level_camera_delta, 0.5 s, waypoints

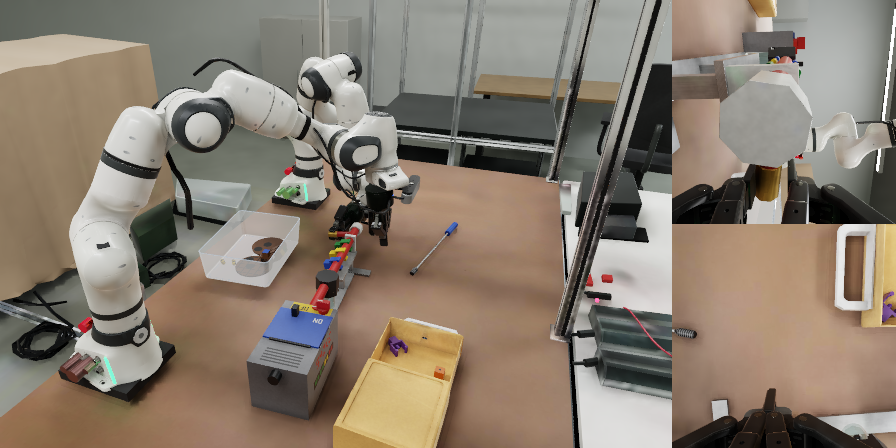R 135 682 1176, 12 99 -4, -35 1 -94, 0. L -9 774 1388, -46 3 -89, -3 -100 -1, 29. Camera 890, 0 47 88, 100 0 0

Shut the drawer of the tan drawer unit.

R549529452501502505501 L504521498486500460499
